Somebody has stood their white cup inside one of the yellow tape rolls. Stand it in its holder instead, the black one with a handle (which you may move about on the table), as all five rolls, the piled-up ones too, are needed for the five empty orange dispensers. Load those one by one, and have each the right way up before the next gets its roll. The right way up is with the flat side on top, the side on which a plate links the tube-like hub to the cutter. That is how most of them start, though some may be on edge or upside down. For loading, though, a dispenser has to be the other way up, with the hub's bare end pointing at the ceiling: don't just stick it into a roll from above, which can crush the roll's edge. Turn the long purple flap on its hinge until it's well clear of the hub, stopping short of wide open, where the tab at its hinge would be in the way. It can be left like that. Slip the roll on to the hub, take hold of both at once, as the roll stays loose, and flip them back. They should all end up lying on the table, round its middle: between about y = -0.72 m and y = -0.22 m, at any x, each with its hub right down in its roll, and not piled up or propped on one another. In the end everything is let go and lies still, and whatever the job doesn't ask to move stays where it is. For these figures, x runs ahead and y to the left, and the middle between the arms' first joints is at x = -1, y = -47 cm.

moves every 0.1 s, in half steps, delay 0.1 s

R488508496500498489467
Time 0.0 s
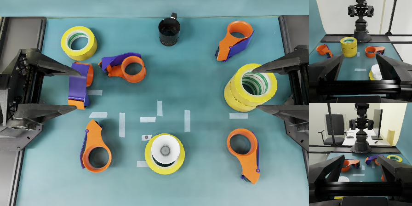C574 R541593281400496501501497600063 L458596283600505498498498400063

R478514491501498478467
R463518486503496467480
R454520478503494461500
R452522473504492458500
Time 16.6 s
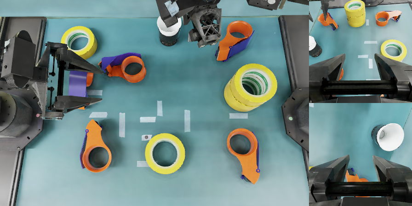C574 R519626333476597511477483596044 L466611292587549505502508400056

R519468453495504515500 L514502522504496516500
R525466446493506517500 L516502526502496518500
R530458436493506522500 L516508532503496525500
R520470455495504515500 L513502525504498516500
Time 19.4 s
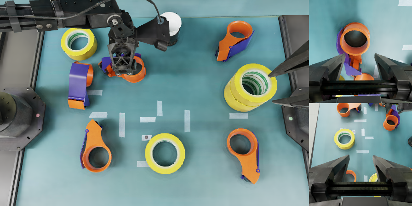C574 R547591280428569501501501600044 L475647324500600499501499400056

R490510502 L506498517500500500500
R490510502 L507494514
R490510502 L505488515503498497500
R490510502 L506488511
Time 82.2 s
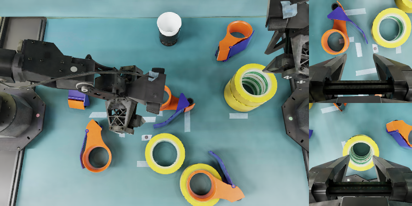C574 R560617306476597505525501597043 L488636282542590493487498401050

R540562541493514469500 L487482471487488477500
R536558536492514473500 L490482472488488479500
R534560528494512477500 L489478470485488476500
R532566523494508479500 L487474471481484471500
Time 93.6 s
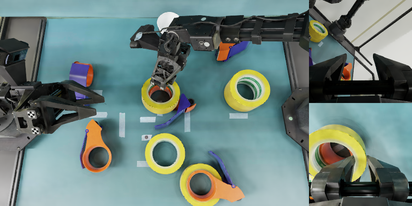C574 R504660311494599485553516584020 L469596276600500498498422437050

R485466488528496501490 L504504494
R485464488522494503490 L505504496
R484466491518494504490 L504504494
R485466493511496507490 L505504496
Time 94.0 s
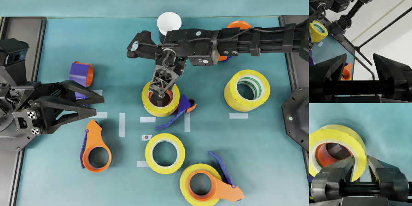C574 R504660310499600497552504585020 L469596276600500498498422437050

R485466493507496508490 L505504496
R485466493503496509490 L505504496
R485464493503496509490 L505504496
R485466493503496509490 L505504496
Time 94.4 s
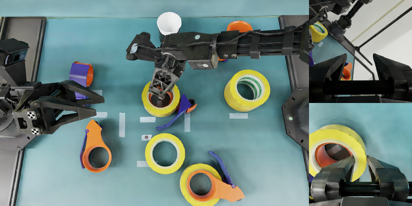C574 R504660310500600499552501585020 L469596276600500498498423437050

R485464493503498509490 L505504496
R485466493503498509490 L505504496
R485464493502496510490 L505502496
R485466493502496510490 L505502496
R485466493503496509490 L505502496
R485466493503496509490 L503500497
R485466493502496510490 L503500497
R485466493502496510490 L503500497
R485466493503496509490 L503500497
R485464493503498509490 L503500497
R485466495502496510490 L503500497
R485466493502496510490 L503500497
R485466495503496509490 L503500497
R485456495503498509490 L503500497
R485446495502496510490 L503500497
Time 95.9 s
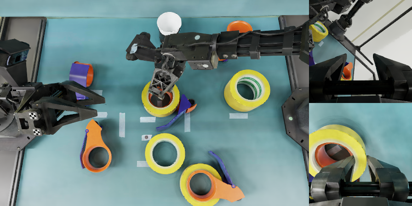C574 R504660310499600500552501585020 L469596276600500498499423437050

R485448493502496510531
R483452495503496509531
R483458495503496509524
R485464495502496510506 L502496499
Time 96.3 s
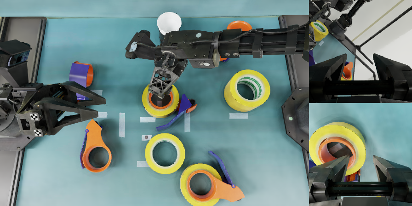C574 R504658310499600499552501585047 L470597275600501498499423436050

R485466495502496510500
R485466495503498509500
R488468496503496508500
R484484491503492508500
R480500486503490508500
R482510485503490508500
R486520486501492504500
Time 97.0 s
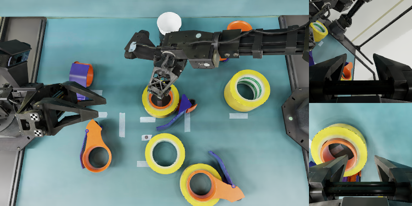C574 R503658309497600500551501586050 L470596275600500497499423436050

R491518488503492503500
R495516491503494501500
R495504491501494504460
R494496489501494502460
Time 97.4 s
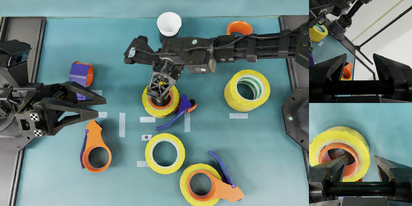C574 R502663309497600501550501587037 L470596275600500497499423436050

R495492491501496502464
R494490489501496504475
R494490489501496504475
R494490489501496502475
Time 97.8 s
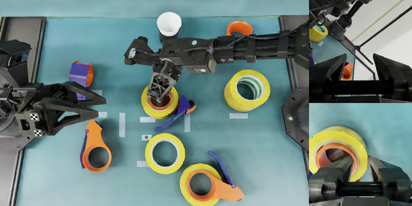C574 R502663309497600501550501587026 L470596275600500497499423436050

R494472489
R492454490
R490426491502498510490
R485400493506498521490
R483390493507500525490
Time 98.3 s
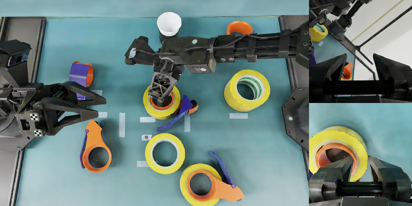C574 R503660309499600500550500587026 L470596275600500497499423436050

R485398495510502535490
R489408493513504542490
R488414491516506550490
R488420490515506552490
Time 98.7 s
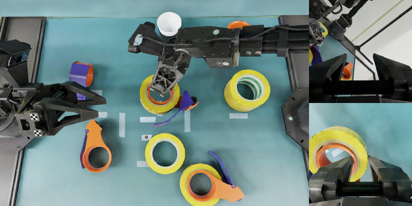C574 R503648309482598506553504585026 L470596275600500497499423436050

R487426488513504553490
R487430488511504553490
R487428488510504556490
R486428486510502556490
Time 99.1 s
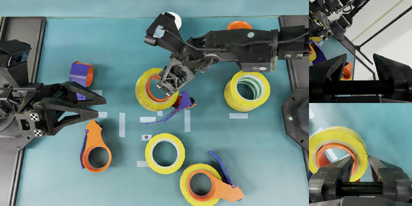C574 R502641309457589514555513582026 L470596275600500497499423436050

R485428482507500555490
R486426478505500556490
R485426476503498554490
R484426474503498554490
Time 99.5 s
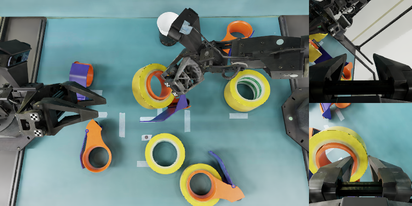C574 R501633307435573518552526581026 L470596275600500497499423436050

R485426471501496555490
R487424469501494557490
R487422464499492556490
R487422464496492555490
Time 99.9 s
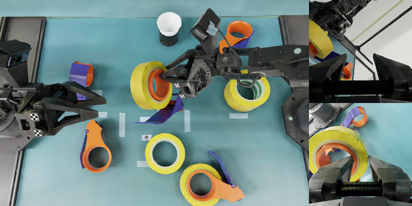C574 R500626304417552517542540581026 L470596275600500497499423436050

R488422460496488555490
R491424458496488555490
R494426455495486551490 L523502500
R496432459493486545490 L542502500
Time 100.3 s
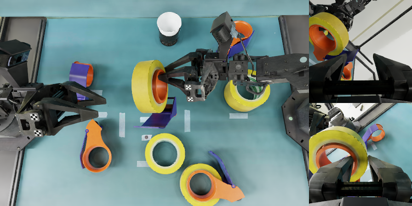C574 R498616299404525511524554581026 L471596275600500497498423436050

R496440465495488538490 L547502500
R497462469495490534490 L542500504
R500482470495490527490 L536498504
R501492472494492524490 L530498506
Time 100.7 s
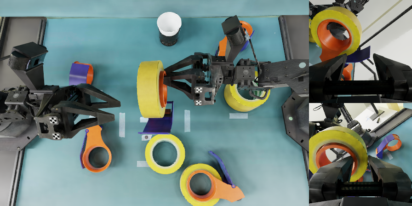C574 R498612295400508506509560580026 L479598274600501496499424436050

R499492479496492518490 L522498507
R498492482498494513490 L517494507
R500496487499496509490 L517496507
R500496489500498506490 L517494505
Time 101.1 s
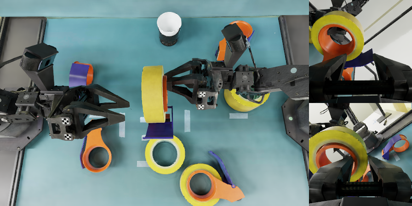C574 R498613293400502503504562579026 L482598274600501496499424435050

R498496490500498506490 L517494507
R498496490500498506490 L515494507
R498492488502498506490 L509492507
R500490487502498506490 L503494508
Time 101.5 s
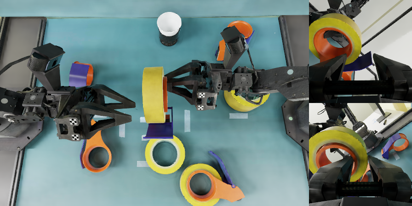C574 R498615293400502504504563578026 L485598274600501496499424435050

R498486488502496506490 L500494506
R498486490502496506490 L500496506
R499486492502498506490 L500494506
R499486492 L500494506
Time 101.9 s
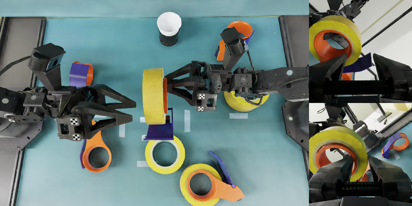C574 R498615293400502503504562578026 L485598274600501496499424435050

R500486494 L500494506
R499486492 L500494506
R499486492502498506490 L500494506
R498486490502496506490 L500494506
R499486492502498506490 L500494506
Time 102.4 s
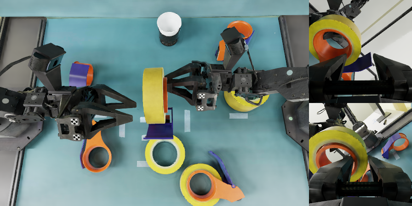C574 R498615293400502503504562578026 L485598274600501496499424435050

R499484492 L500494506
R499484492 L498492507
R499486492 L498492507
R499486492 L500494506
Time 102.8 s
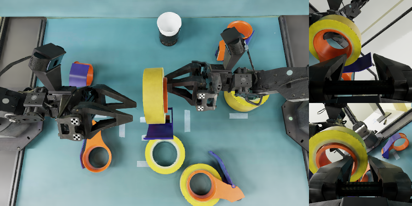C574 R498615293400502504504563578026 L485598274600501496499424435050

R499486492 L500494506
R499486492 L510498516492498490500
R498486490 L520502527488498485500
R499484492502498506490 L532502524491498488500
R499488492 L539500514498498494500
R499488492 L541496502
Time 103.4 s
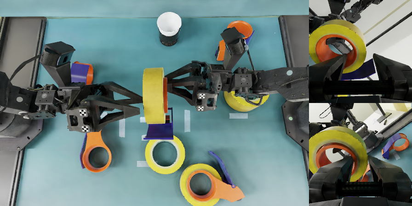C574 R498615293400501504504563578026 L490599277600495498495421439050

R499488492 L539492503
R497488492 L531492504
R497488492 L525492506
R499486492 L512494504497500499460
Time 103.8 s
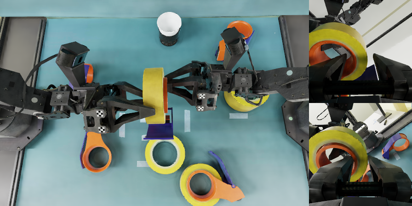C574 R498615293400501504504563578026 L496599276600495497494421439050

R499488492 L504496505497500499460
R499488492 L500496506497500499464
R498488494 L499492504497498499472
R498488494 L499494504497498499472
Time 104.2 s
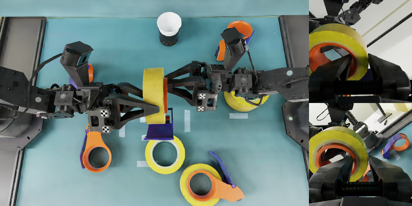C574 R498615293400501503503563578026 L497599276600495497494421439029

R498488494 L499494504497498499472
R498488494503498503522 L499494504
R498488494503498503522 L499494503
R498488494501498504517 L499494504497500499474
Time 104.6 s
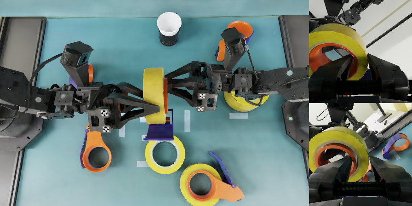C574 R498615293400501503503563578038 L497599277600495497495421439027

R498488494 L497488503499500496475
R498490494 L497488503499500496475
R498490494 L497488503
R498490494 L498488505
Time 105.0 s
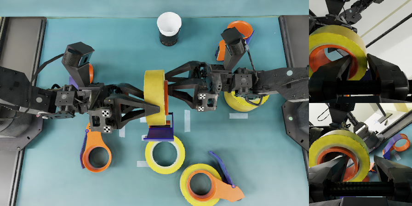C574 R498614292400500503503563578048 L497600276600496497495421439026

R517492494 L487490505
R534490494 L476488504
R560492495503498501507 L472502512509498507490
R577494500503500501507 L471510519517496517490
R565496504 L476510521516496515490
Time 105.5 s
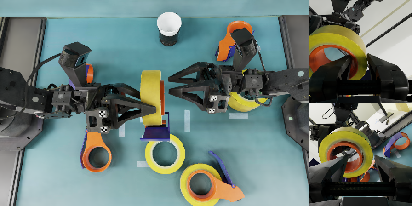C574 R505613291400500502502562578052 L495601277600500497498422437026

R566500501 L483514523517498517490
R574502499 L487518524519498518490
R571504498 L491516522521498518490
R574502499 L492516526523500522490
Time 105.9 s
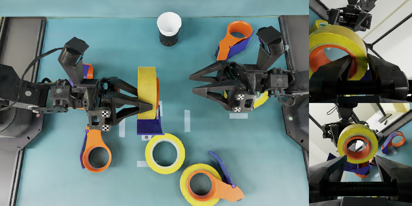C574 R519613291400499503501562579054 L493608280599516499510432427026

R577502496 L495514527523500523490
R556502497 L497502522518500515490
R529496498 L498502524519502517490
R513486500 L497510527523504523490
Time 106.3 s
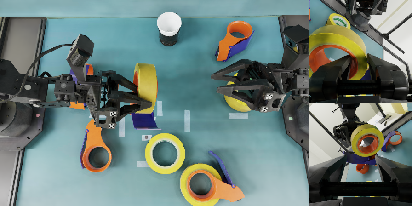C574 R529611291400498503501562579054 L492614284595531500518444420026

R506492500 L497518533525504529490
L496522536526504531490
R497502503 L497524537527506533490
R497502503 L497526537525508534490
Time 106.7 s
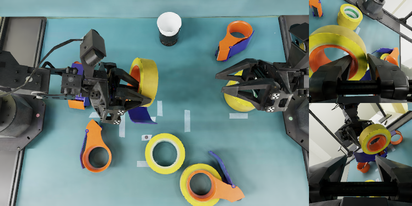C574 R530610291400499502501562579054 L491619288588547503525460412026

R496502501 L495526538521508535490
R494502502 L494526536517508534490
R497502503 L494526536515508537490
R497502503 L493524539515510537490
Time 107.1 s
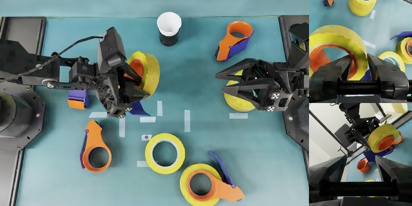C574 R530610291400499502501562579054 L490628295572569506525481405026

R496502501 L492524541515512537490
R496502501 L492522541515512537490
R497502503 L492522541511512536490
R496502501 L489522540509512537490
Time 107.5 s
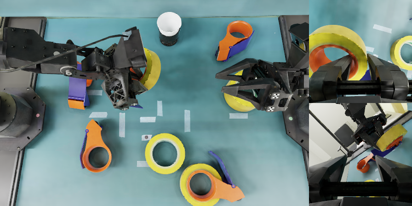C574 R530610291400499502501562579054 L488635301553584507519496402026

R496502501 L488520543507512538490
R496502501 L488518545507514538490
R496502501 L488520545505514538490
R496502501 L488520545504514539490
